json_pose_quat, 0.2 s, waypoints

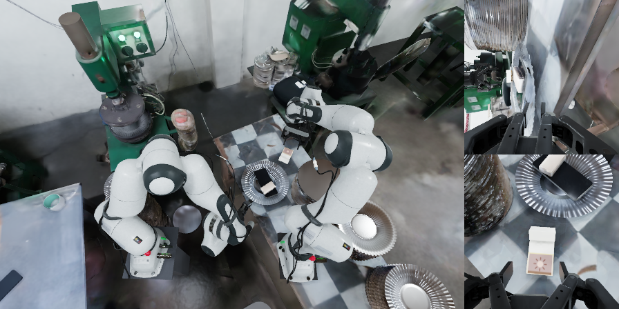R 524 -360 77, -39 15 -91, 38 93 -1, 75. L 200 -128 32, 73 -53 -44, -36 25 -90, 21. Camera -193 -41 1245, 49 1 -87, 3 -100 1
{"right": {"position": [0.524, -0.360, 0.077], "rotation": [0.210, -0.188, -0.959, -0.037], "gripper": 0.075}, "left": {"position": [0.200, -0.128, 0.032], "rotation": [0.241, -0.388, 0.754, -0.472], "gripper": 0.021}}

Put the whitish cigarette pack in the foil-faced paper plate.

{"right": {"position": [0.520, -0.354, 0.052], "rotation": [0.203, -0.217, -0.954, -0.045]}, "left": {"gripper": 0.022}}
